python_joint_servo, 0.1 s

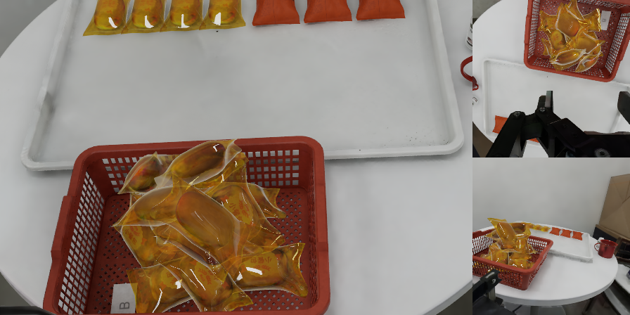R joints 5 -31 3 -141 -5 115 -8, 408 41 477, 10 -7 -99, -30 95 -9, 72. Camera -97 -209 855, 61 21 -76, 19 -97 -12
arm.servo_j([0.085, -0.543, 0.060, -2.453, -0.081, 2.004, -0.133])
arm.gripper.move(0.072)

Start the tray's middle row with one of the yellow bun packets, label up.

arm.servo_j([0.147, -0.456, 0.017, -2.519, -0.159, 2.063, -0.456])
arm.gripper.move(0.073)
